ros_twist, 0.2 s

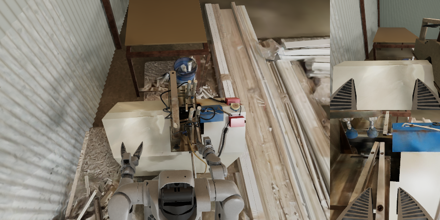R 404 -224 -38, 71 5 -70, 7 -100 0, 51. L 338 254 120, 93 -2 -37, -1 -100 1, 117. Camera -101 31 1326, 49 0 -87, -3 -100 -2

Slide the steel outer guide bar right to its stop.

right_twist: {linear: {x: 0.006, y: -0.002, z: -0.020}, angular: {x: -0.01, y: 0.06, z: 0.03}}
right_gripper: {position: 0.050}
left_twist: {linear: {x: 0.000, y: 0.000, z: 0.000}, angular: {x: 0.00, y: 0.00, z: 0.00}}
left_gripper: {position: 0.117}
